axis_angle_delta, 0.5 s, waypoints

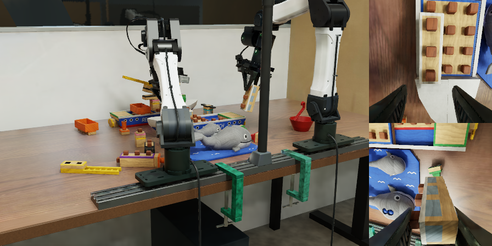R 287 -191 168, 7 24 -97, 7 -97 -24, 43. L 445 59 116, -4 -26 -97, -100 -1 4, 53. Camera -784 651 379, 86 -46 -24, -47 -88 0

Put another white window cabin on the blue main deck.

right position: 3.2 6.2 3.4; rotation: 0.99 0.03 -0.11 13.8; gripper: 3.1
left position: 0.1 0.3 7.7; rotation: -0.60 -0.80 -0.03 10.3; gripper: 5.4
